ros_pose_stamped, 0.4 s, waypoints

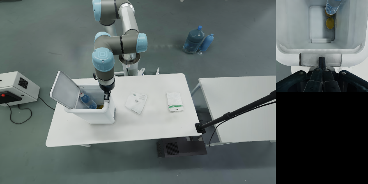R 638 200 347, 8 -15 -99, -90 -43 0, 0. Camera 851 481 959, -44 -19 -88, -41 91 1
pose: {position: {x: 0.6381, y: 0.1998, z: 0.3474}, orientation: {x: 0.841, y: -0.534, z: 0.073, w: 0.044}}
gripper: {position: 0.0000}

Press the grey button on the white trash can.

pose: {position: {x: 0.6367, y: 0.2018, z: 0.3538}, orientation: {x: 0.841, y: -0.534, z: 0.071, w: 0.049}}
